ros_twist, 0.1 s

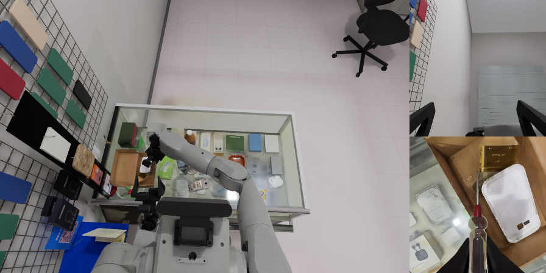R 504 262 77, -27 17 -95, 43 90 4, 18. L 319 216 383, 73 4 69, 5 -100 0, 89. Camera 57 -16 1336, 44 0 -90, 5 -100 2

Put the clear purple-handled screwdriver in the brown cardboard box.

right_twist: {linear: {x: 0.036, y: 0.130, z: -0.028}, angular: {x: 0.06, y: -0.03, z: 0.12}}
right_gripper: {position: 0.011}
left_twist: {linear: {x: 0.000, y: 0.000, z: 0.000}, angular: {x: 0.00, y: 0.00, z: 0.00}}
left_gripper: {position: 0.089}
